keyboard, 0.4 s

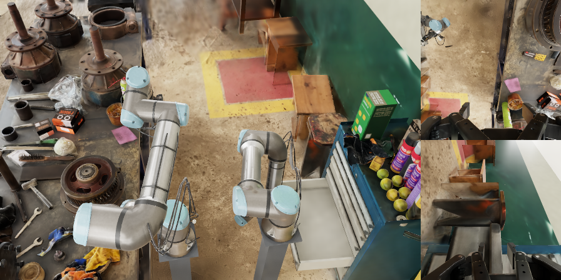R 392 1858 1320, 74 0 68, 0 -100 1, 41. L -259 1045 1140, -7 88 47, -98 1 -18, 88. Camera 2138, 0 73 68, 100 0 0

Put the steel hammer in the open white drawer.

R> a23 r60 s2 z15
